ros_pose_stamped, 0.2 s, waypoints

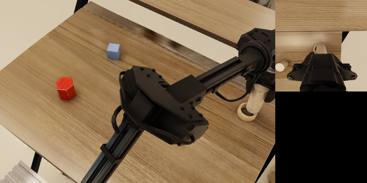R 455 -136 96, 16 -4 -99, -1 -100 4, 29. Camera 16 -145 599, 48 34 -81, 58 -81 0
pose: {position: {x: 0.4552, y: -0.1364, z: 0.0964}, orientation: {x: 0.997, y: -0.004, z: 0.080, w: 0.021}}
gripper: {position: 0.0295}

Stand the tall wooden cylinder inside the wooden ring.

pose: {position: {x: 0.4559, y: -0.1331, z: 0.1012}, orientation: {x: 0.995, y: -0.003, z: 0.092, w: 0.023}}
gripper: {position: 0.0000}
